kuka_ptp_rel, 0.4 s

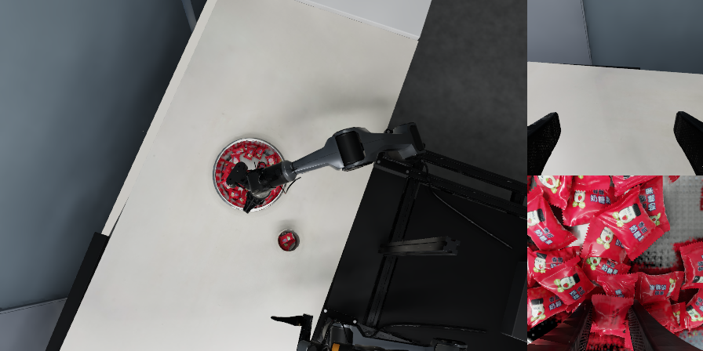R joints 37 132 -98 2 61 47, 355 -25 26, -3 -2 -100, -22 -98 2, 31. L joints 17 24 -45 -3 46 3, 190 335 339, 92 12 -37, 13 -99 -1, 100. Camera 282 164 1463, 6 -16 -98, -93 -35 0

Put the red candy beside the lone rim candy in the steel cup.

R: PTP_REL {A1 0.38, A2 0.00, A3 0.03, A4 0.06, A5 -0.09, A6 -0.02}
R: GRIP(0.0)
